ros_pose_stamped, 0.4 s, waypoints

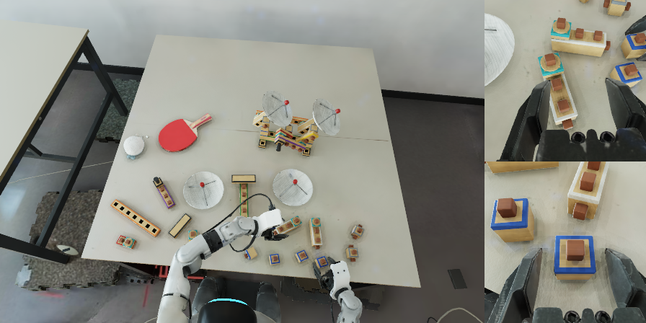R 230 -296 23, 80 32 -50, 36 -93 -2, 57. L 323 -151 100, 16 -86 -48, -97 -23 8, 51. Camera 65 -12 1050, 47 2 -88, 6 -100 1
right_pose: {position: {x: 0.2302, y: -0.2959, z: 0.0234}, orientation: {x: -0.853, y: -0.155, z: -0.489, w: 0.098}}
right_gripper: {position: 0.0568}
left_pose: {position: {x: 0.3227, y: -0.1511, z: 0.1001}, orientation: {x: 0.688, y: -0.516, z: 0.378, w: 0.344}}
left_gripper: {position: 0.0512}

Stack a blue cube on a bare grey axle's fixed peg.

right_pose: {position: {x: 0.2362, y: -0.2921, z: 0.0159}, orientation: {x: -0.853, y: -0.156, z: -0.488, w: 0.096}}
right_gripper: {position: 0.0173}
left_pose: {position: {x: 0.3226, y: -0.1512, z: 0.1000}, orientation: {x: 0.688, y: -0.516, z: 0.378, w: 0.343}}
left_gripper: {position: 0.0514}
